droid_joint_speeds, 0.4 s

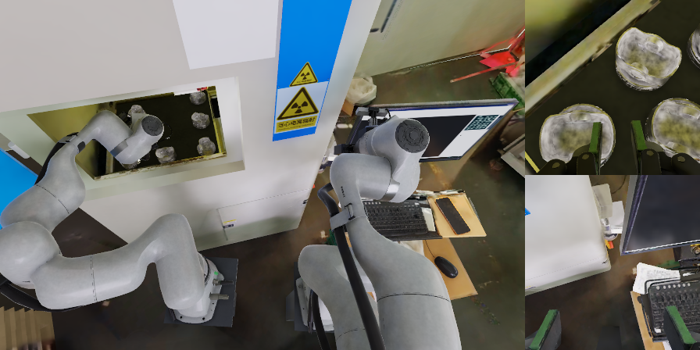R joints -2 -63 -7 -162 -3 127 -6, 349 -279 626, 46 1 -89, 3 -100 0, 86. L joints -67 -68 91 -139 116 103 -97, 482 558 392, 27 56 -78, 90 -43 -1, 26. Camera -154 7 1365, 48 0 -88, 5 -100 2

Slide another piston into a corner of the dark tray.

[0.00, 0.00, 0.00, 0.00, 0.00, 0.00, 0.00, 0.00, 0.00, 0.07, 0.01, 0.00, -0.03, 0.05, -0.02, 0.71]
